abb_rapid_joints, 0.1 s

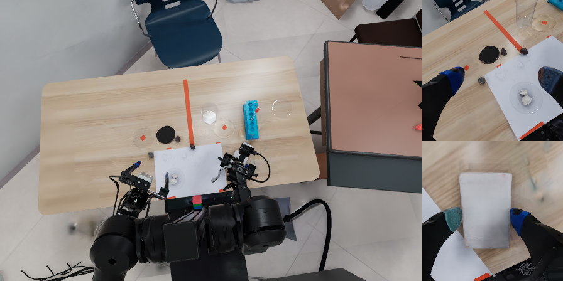R joints -18 1 0 96 10 -31 -52, 194 -190 18, 30 -18 -94, -55 -84 -2, 63. L joints 54 -25 -3 127 -3 -11 5, 194 130 186, 81 -38 -45, -50 -85 -17, 95. Camera 68 -54 1015, 23 -4 -97, -14 -99 0
T_ROB_R: MoveAbsJ [-18.4,1.3,-0.2,95.7,9.9,-31.4,-51.7], vmax, fine, tool0;
T_ROB_R: g_MoveTo 62.7;
T_ROB_L: MoveAbsJ [54.0,-25.4,-3.1,126.7,-3.5,-11.4,4.8], vmax, fine, tool0;
T_ROB_L: g_MoveTo 94.6;

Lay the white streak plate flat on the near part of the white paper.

T_ROB_R: MoveAbsJ [-20.4,3.6,-2.6,100.7,8.0,-29.4,-54.6], vmax, fine, tool0;
T_ROB_R: g_MoveTo 21.8;
